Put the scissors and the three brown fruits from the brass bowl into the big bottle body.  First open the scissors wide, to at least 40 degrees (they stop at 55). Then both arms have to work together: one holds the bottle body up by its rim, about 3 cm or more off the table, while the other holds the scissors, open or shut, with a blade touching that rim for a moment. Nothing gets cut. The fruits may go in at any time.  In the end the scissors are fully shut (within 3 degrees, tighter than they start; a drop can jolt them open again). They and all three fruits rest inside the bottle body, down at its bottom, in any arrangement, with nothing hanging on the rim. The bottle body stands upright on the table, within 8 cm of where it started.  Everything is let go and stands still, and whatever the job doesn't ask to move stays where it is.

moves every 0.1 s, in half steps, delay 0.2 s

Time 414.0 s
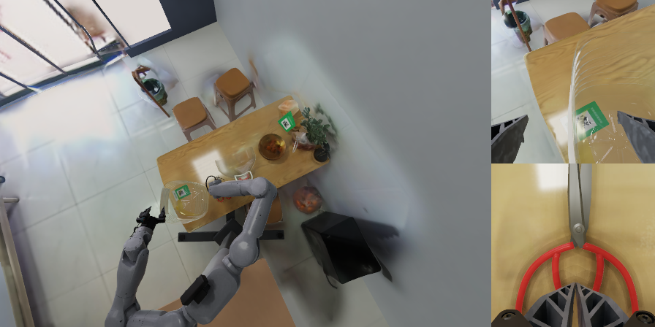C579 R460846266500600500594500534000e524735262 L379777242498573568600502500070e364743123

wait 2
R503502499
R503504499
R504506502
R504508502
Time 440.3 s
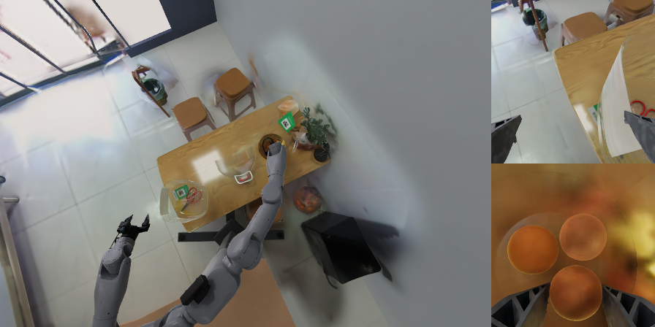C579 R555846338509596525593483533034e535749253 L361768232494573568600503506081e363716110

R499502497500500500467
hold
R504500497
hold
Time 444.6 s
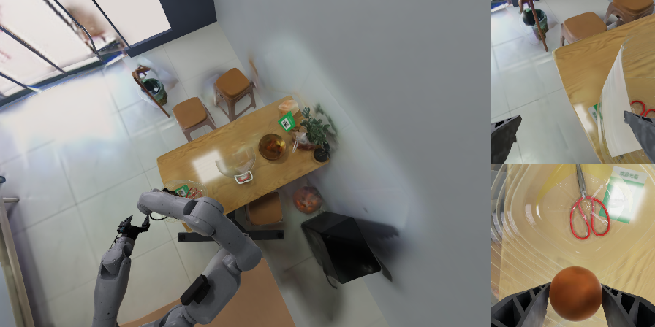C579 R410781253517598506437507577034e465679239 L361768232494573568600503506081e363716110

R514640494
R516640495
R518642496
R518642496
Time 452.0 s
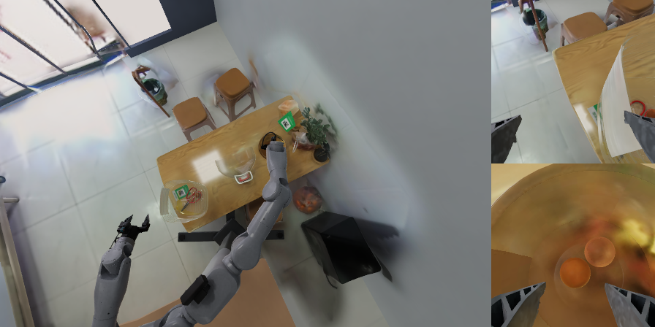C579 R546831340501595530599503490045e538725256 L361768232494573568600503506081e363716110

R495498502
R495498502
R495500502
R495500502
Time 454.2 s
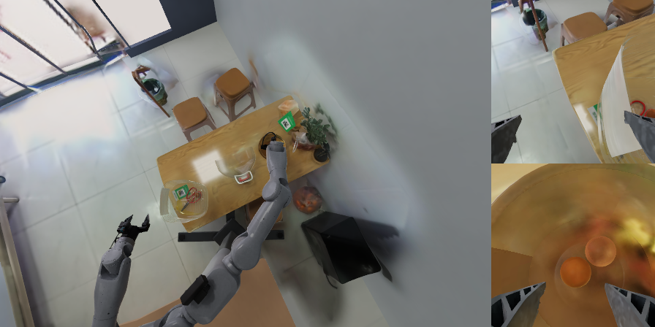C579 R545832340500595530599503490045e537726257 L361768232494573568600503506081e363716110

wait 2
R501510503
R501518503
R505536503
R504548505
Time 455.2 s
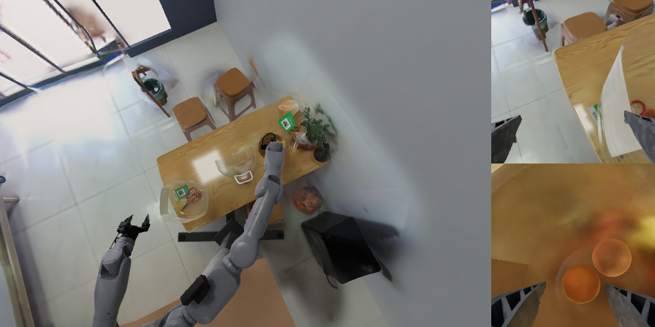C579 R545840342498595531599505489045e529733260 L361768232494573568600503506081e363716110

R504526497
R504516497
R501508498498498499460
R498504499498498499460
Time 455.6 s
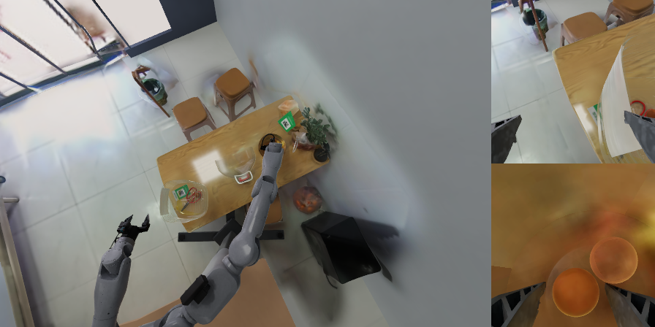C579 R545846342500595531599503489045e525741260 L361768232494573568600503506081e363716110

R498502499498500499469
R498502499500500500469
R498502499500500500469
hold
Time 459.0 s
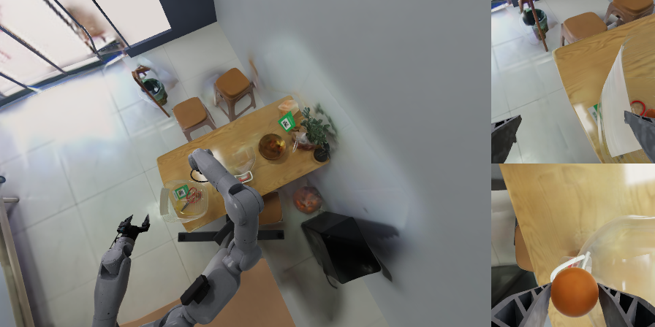C579 R464774285520597487475517595032e499674247 L361768232494573568600503506081e363716110

R391500420493472510490e460510506
R389500419491472509490
R389500419492472507490
R388500421494472508490
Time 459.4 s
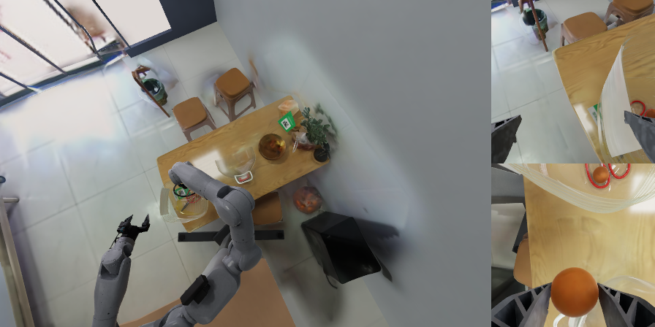C579 R441773269516598486456520587032e491674246 L361768232494573568600503506081e363716110

R389502419493472510490
R404520429494476508490e436530502
R417538438494478506490e440540507
R444572452495486504490
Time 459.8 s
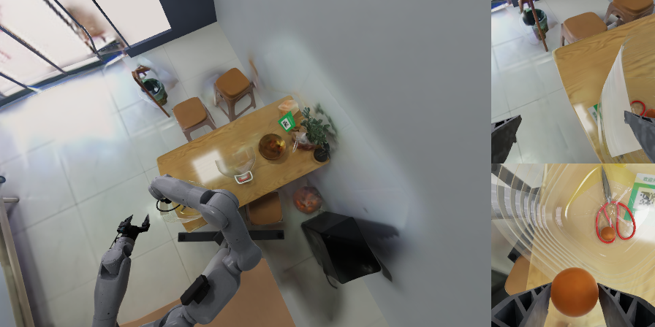C579 R419773253512598483439521576032e478677245 L361768232494573568600503506081e363716110

R462598464496490503490
R488624476
R497636480
R503642481
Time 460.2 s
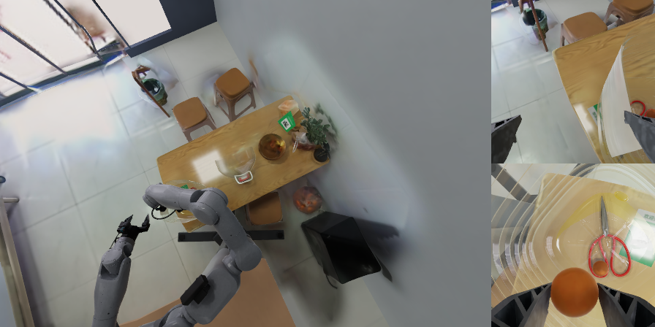C579 R408788245510598483431519570032e468686247 L361768232494573568600503506081e363716110

R503642481e466600525
R504644484e469608520
R503644481
R504630484
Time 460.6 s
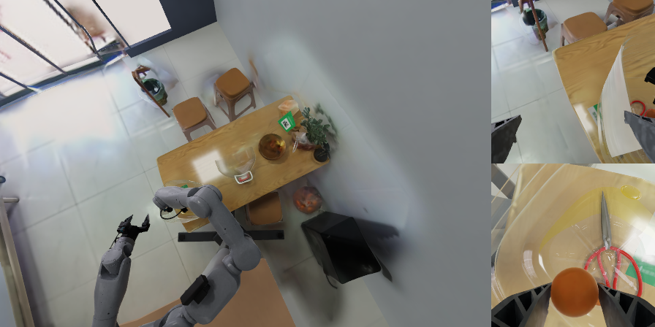C579 R407815243510598483431519569032e461702251 L361768232494573568600503506081e363716110

R505616482
R506586489
R506562492
R501532498
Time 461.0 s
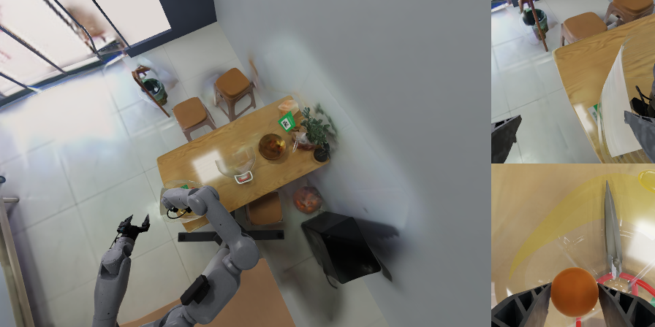C579 R407838240511598482431520570032e455719251 L361768232494573568600503506081e363716110

R503514499
hold
hold
hold
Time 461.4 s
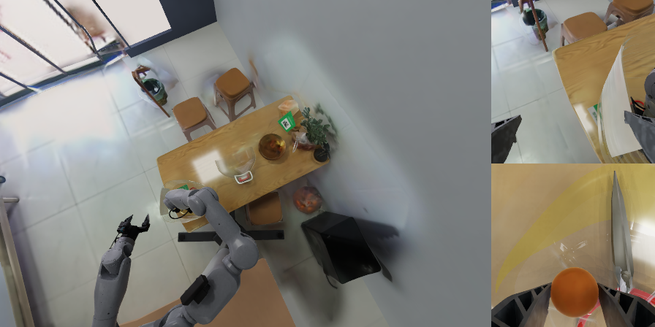C579 R407844239511598481431521569032e454725250 L361768232494573568600503506081e363716110

R501502503500500500514
R502502501500500500512
R501500503500500500510
hold
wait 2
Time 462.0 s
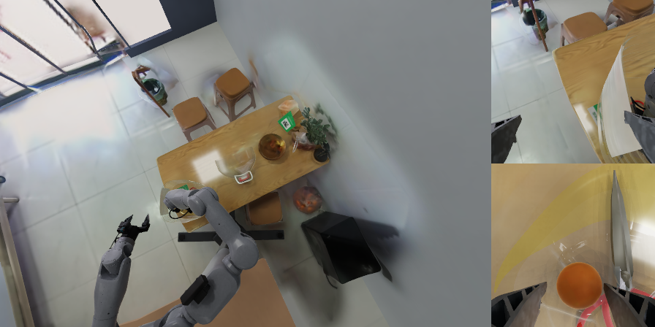C579 R407844239511598482431521569043e454725250 L361768232494573568600503506081e363716110

R501488503
R501478503
R501442507
R500410509
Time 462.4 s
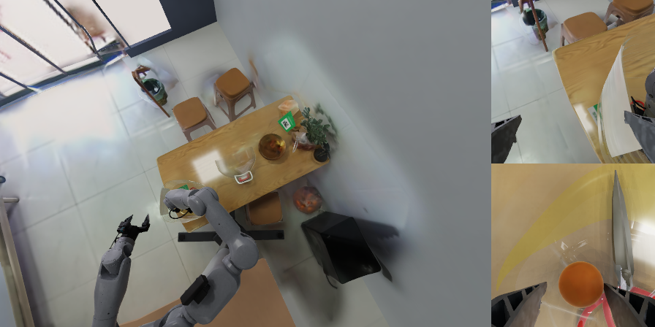C579 R407844239511598481431521569043e454724250 L361768232494573568600503506081e363716110

R493378512
R493366512
R494360515
R494360515e548422503
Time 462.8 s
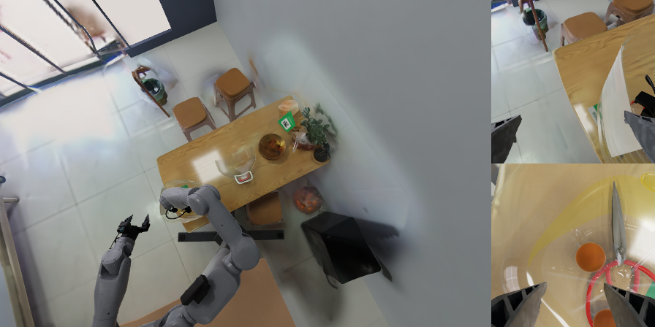C579 R409825241512597481431522569043e458711252 L361768232494573568600503506081e363716110

R494360515e548428498
R493360512
R501368519504502502500
R507376522504504502500
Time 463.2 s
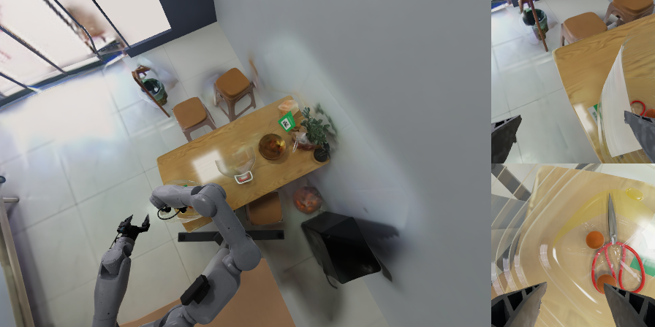C579 R409799243513597481431522569043e467695252 L361768232494573568600503506081e363716110

R530404534504510502500
R548428546506514501500
R577462559508520497500
R594482566510526498500e599486518
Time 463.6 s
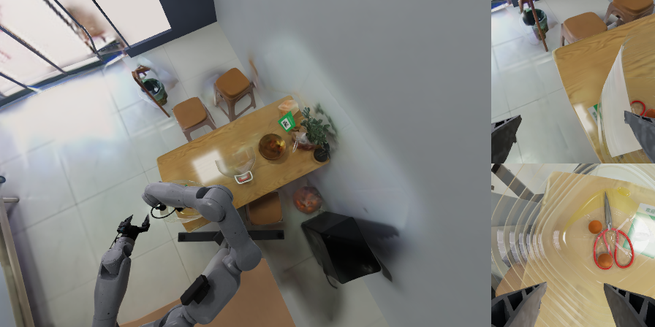C579 R413777248512598482434521572043e476684250 L361768232494573568600503506081e363716110

R608496573510530498500e607496520
R609500571507530499500
R611502572507530499500
R609502571507530499500
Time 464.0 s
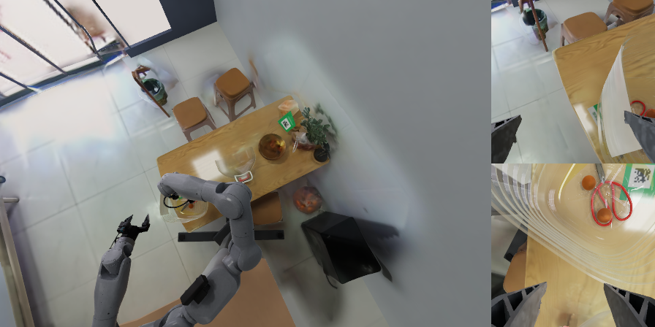C579 R432774262511599487449517584043e494681252 L361768232494573568600503506081e363716110

R608502570509530500500
R608502570510530498500
R608502570510528498500
R608502570507528499500
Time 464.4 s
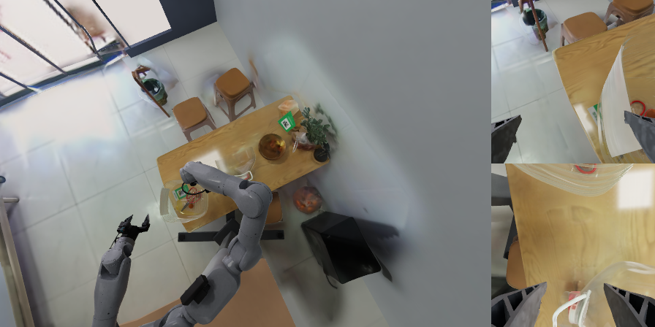C579 R455775277511599492467511594043e512682252 L361768232494573568600503506081e363716110

R608502570507530499500
R608502573510532498500
R607502572510530498500e542504481
R608502573510530498500e533504484
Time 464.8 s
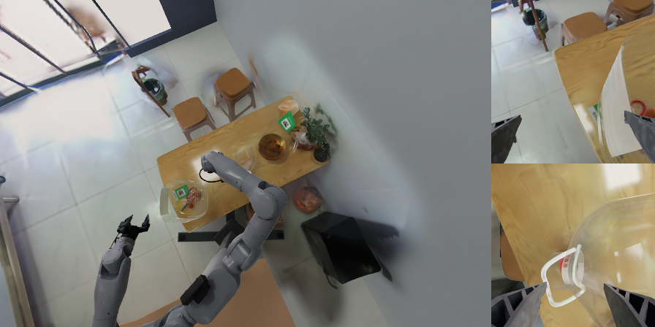C579 R477777291513599496487506599043e525684249 L361768232494573568600503506081e363716110

R609502576512530499500
R607504575512530499500
R602516572512532502500
R600528571514536503500
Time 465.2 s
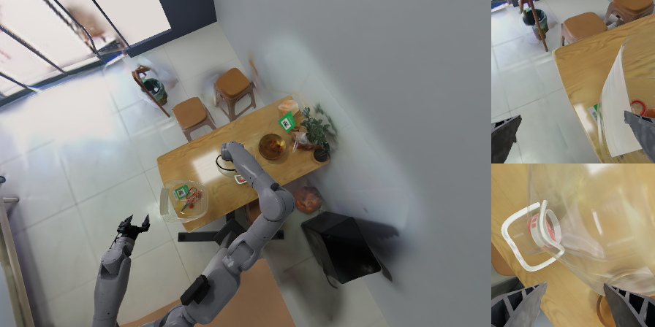C579 R499777306514599500507499600043e532686247 L361768232494573568600503506081e363716110

R593546563517540507500
R588558560518542509500
R578578555519546515500
R571590553524548519500
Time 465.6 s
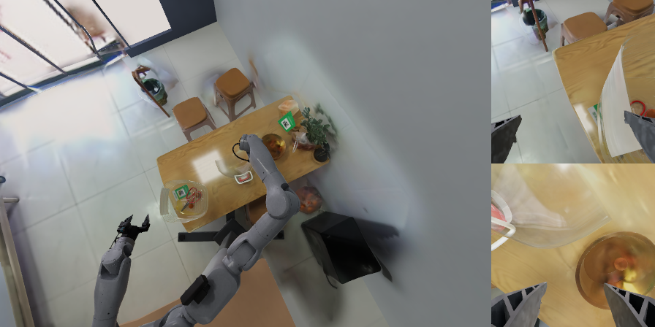C579 R519784320513599508532488594043e539694247 L361768232494573568600503506081e363716110

R565600548525550522500e532568499
R564598550525550520500e519562503
R574598548525550518500
R570602548524550519500
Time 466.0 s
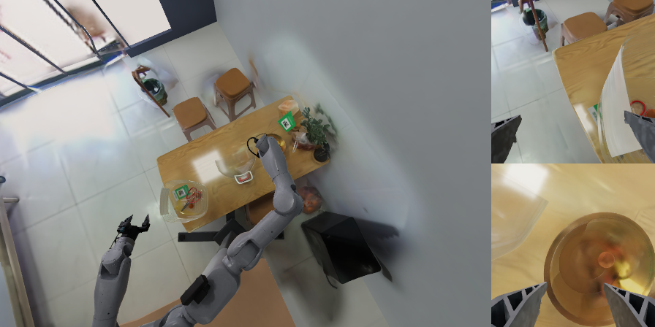C579 R534801332506597523564479574043e547708247 L361768232494573568600503506081e363716110

R563600544523550517500
R556598539521548516500
R538584522513540509500
R522574509507536504500
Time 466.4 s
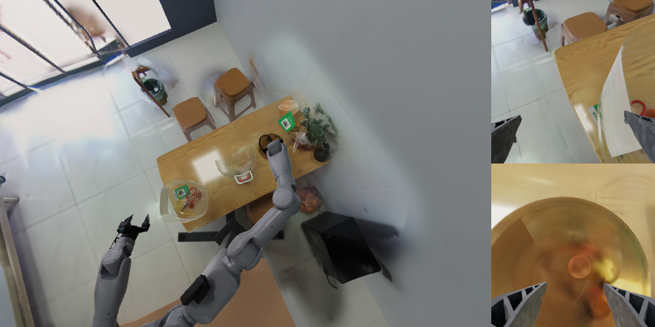C579 R548820342505592539588478542043e547721249 L361768232494573568600503506081e363716110

R500542504503520504500
R493516501500506504500
R495498504
R498498504
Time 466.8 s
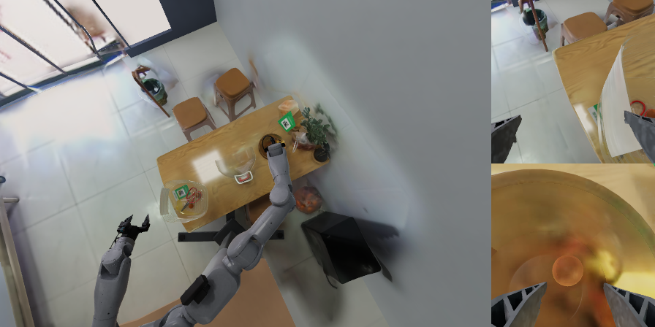C579 R553832344510590542595479523043e545732250 L361768232494573568600503506081e363716110

R496498503
hold
R497498501
R497498501
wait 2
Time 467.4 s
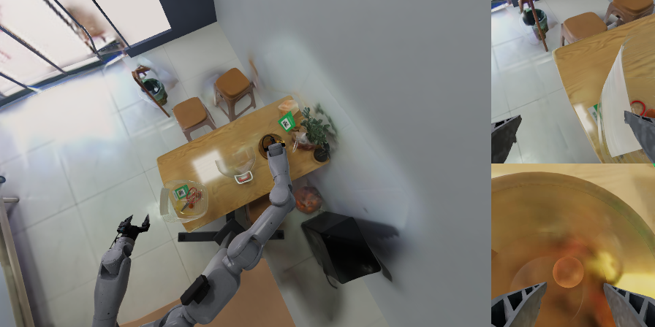C579 R552832344510590542595479522043e545733251 L361768232494573568600503506081e363716110

hold
R500508504
R499518506
R496536507
R495548509
R495550509
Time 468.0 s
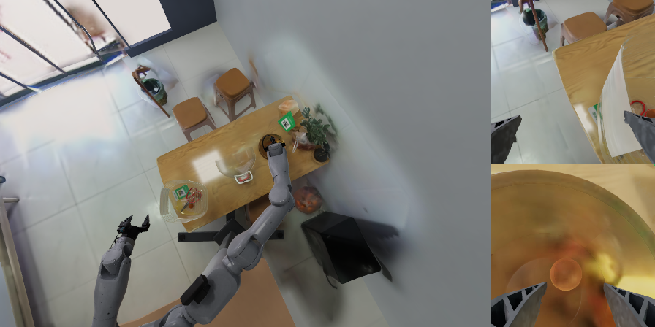C579 R553834345510590542595478523043e544735251 L361768232494573568600503506081e363716110

R493546510
R494540508
R493536505
R494524503
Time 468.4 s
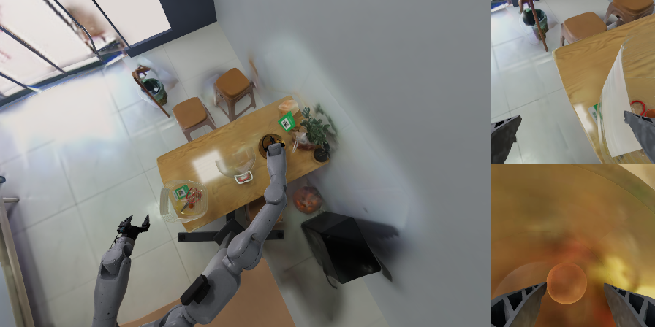C579 R554842347510590542595479523043e538745252 L361768232494573568600503506081e363716110

R495514502
R496506503500500500460
R497502501500500500460
R496502500500500500469
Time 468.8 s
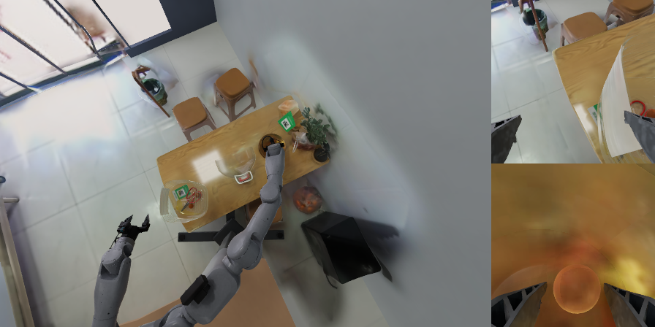C579 R553846348510590542595479522043e534750253 L361768232494573568600503506081e363716110

R498502499500498500469
R500500500500500500469
hold
hold
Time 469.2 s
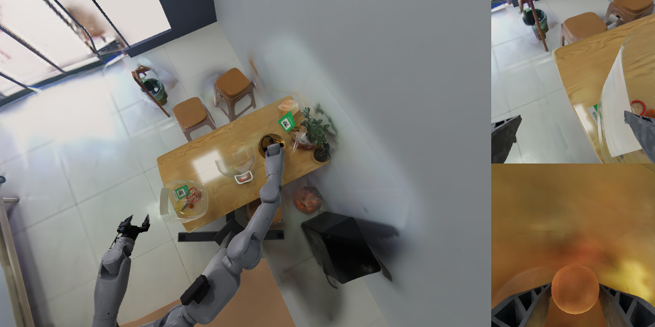C579 R553846348510590542595479523032e533750253 L361768232494573568600503506081e363716110

hold
hold
R498480495500496500490
R498460490500494500490
R503426481499486497490
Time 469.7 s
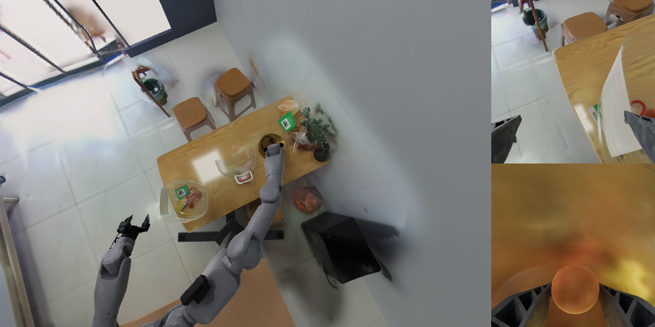C579 R552846348509590542595480523032e535749253 L361768232494573568600503506081e363716110

R501404476497482496490
R491390470494474490490
R480390465489468487490
R459394453482460486490
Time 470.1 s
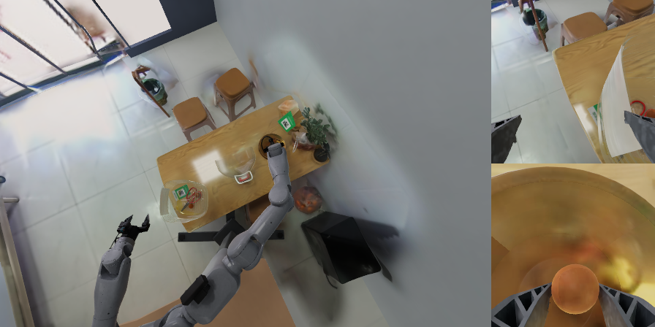C579 R549832344505591541593480532032e545733250 L361768232494573568600503506081e363716110

R447394450480456483490
R434392449480454483490e482392491
R430390452479452484490e467394494
R438394447477450479490
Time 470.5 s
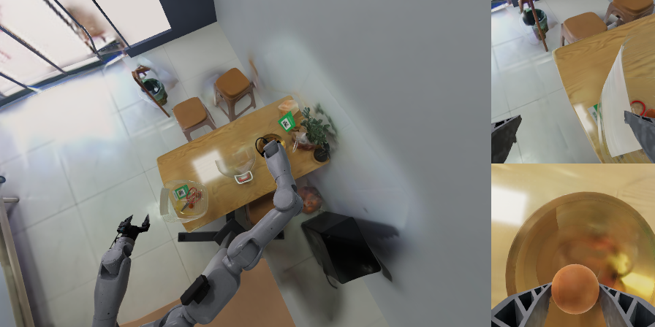C579 R540812334503595530577478559032e547711248 L361768232494573568600503506081e363716110

R438398447476452481490
R429408447480454483490
R423416448484454483490
R414434441487456486490
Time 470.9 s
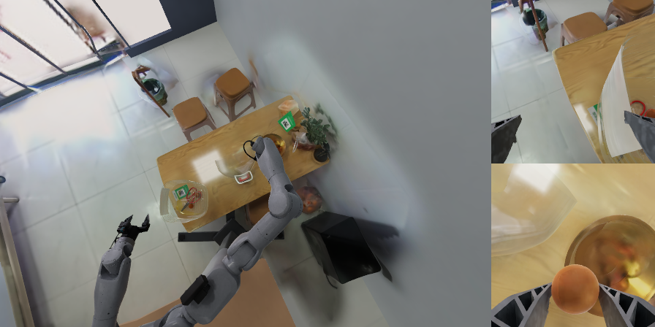C579 R526791322507599515550484585032e540692246 L361768232494573568600503506081e363716110

R409444441490458488490
R400464436496462491490
R391476436498464495490
R387488431500464496490
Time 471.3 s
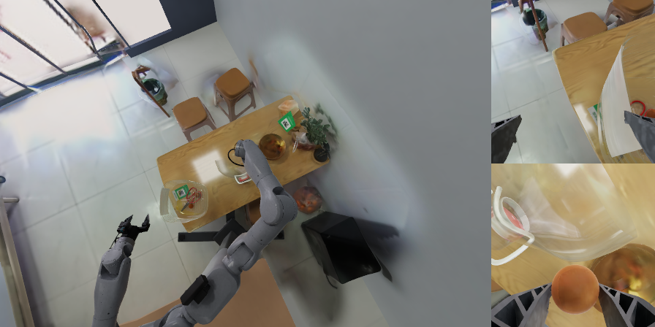C579 R508779311512599510522488597032e531680243 L361768232494573568600503506081e363716110

R387492431502464496490
R384496428501464498490
R383494429501466498490e448476500
R385496430500466496490e436474502
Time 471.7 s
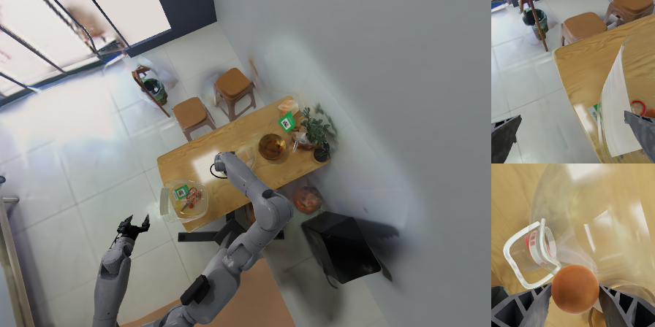C579 R485776298511598513497487599032e525675241 L361768232494573568600503506081e363716110

R390496430501464494490
R388498430503464495490
R386498429502464496490
R386498429502464496490
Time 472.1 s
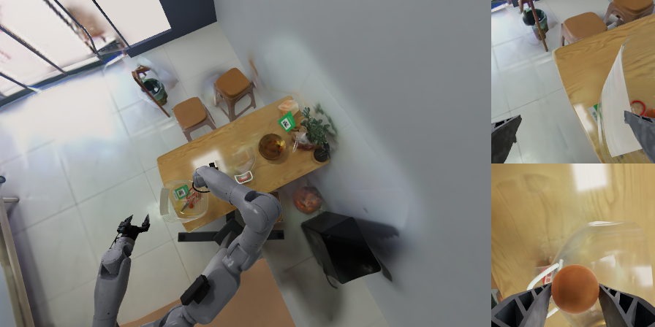C579 R462775284509598517474486595032e514671241 L361768232494573568600503506081e363716110

R387498431502466496490e402484484
R384496432502466496490e397486477
R384496437505464496490
R384498432503466495490
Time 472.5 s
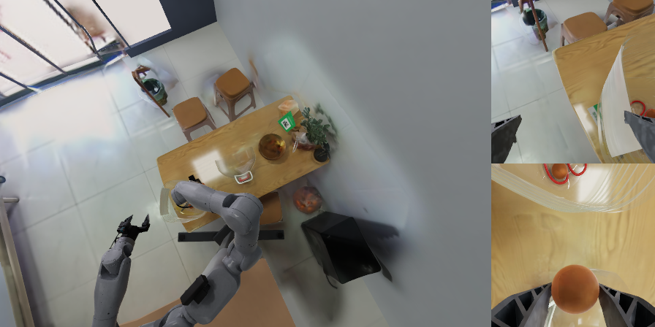C579 R438774270506598519452486586032e498668240 L361768232494573568600503506081e363716110

R387502431502466496490
R400522445502470496490
R419542457502476496490
R447576476501484498490
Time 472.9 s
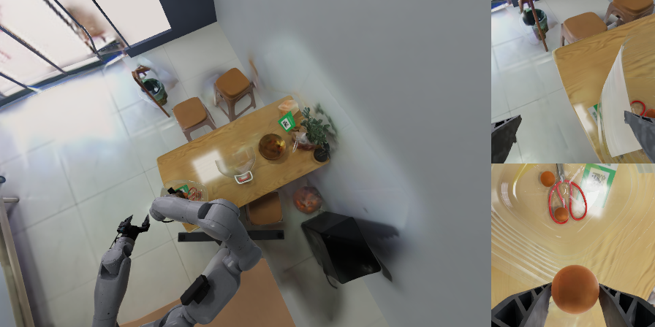C579 R416774257503597522433485573032e479669236 L361768232494573568600503506081e363716110

R464598490501490498490
R486624501
R491636509
R501642512
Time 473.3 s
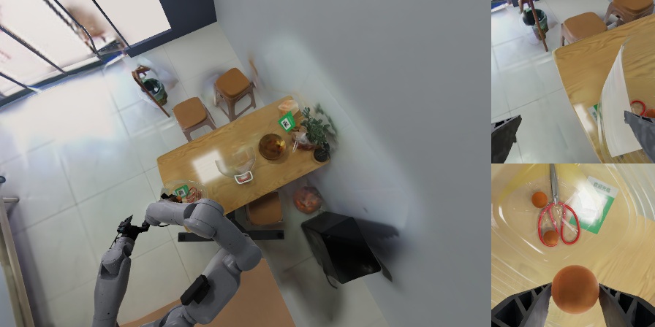C579 R405788253501597525426484565032e465678237 L361768232494573568600503506081e363716110

R502642513
R502642513
R502642513
R502628510e476608519
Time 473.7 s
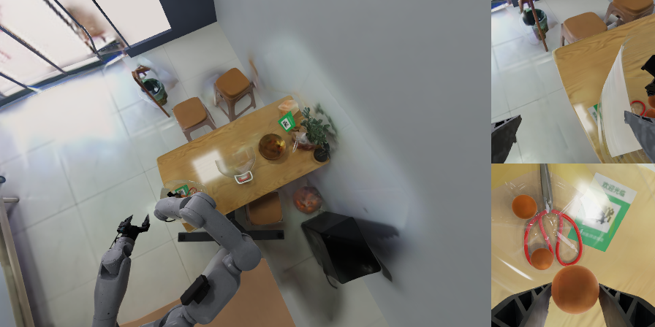C579 R403815256501597524426485565032e455695243 L361768232494573568600503506081e363716110

R502614510e484602514
R500584504
R501558503
R501528503
